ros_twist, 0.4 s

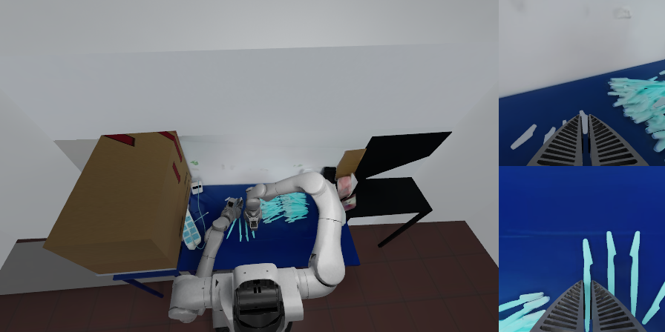R 413 -29 30, 1 0 -100, 3 100 0, 9. L 588 38 26, 76 -36 -54, -42 -91 0, 9. Camera -129 22 1303, 61 -4 -79, -8 -100 -1

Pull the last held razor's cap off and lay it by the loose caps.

right_twist: {linear: {x: -0.005, y: 0.001, z: -0.021}, angular: {x: 0.02, y: 0.00, z: 0.01}}
right_gripper: {position: 0.019}
left_twist: {linear: {x: 0.002, y: -0.001, z: -0.018}, angular: {x: 0.00, y: 0.00, z: 0.00}}
left_gripper: {position: 0.022}
